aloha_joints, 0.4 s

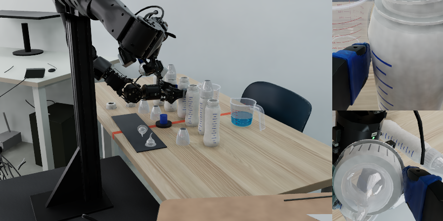R joints 30 63 -56 125 -67 29 38, 195 -36 228, 11 70 -71, -9 72 69, 38. L joints -13 1 41 42 -28 21 -39, 371 25 108, 99 -13 -5, -13 -99 1, 47. Camera -270 -1127 508, 42 84 -34, 90 -45 0
[-0.223, 0.021, 0.720, 0.738, -0.483, 0.369, -0.682, 0.51, 0.526, 1.103, -0.973, 2.180, -1.167, 0.502, 0.659, 0.41]

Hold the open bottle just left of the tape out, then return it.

[0.051, -0.236, 0.769, 1.353, -0.414, 0.541, -0.471, 0.31, 0.584, 1.040, -1.003, 2.153, -1.243, 0.477, 0.727, 0.23]
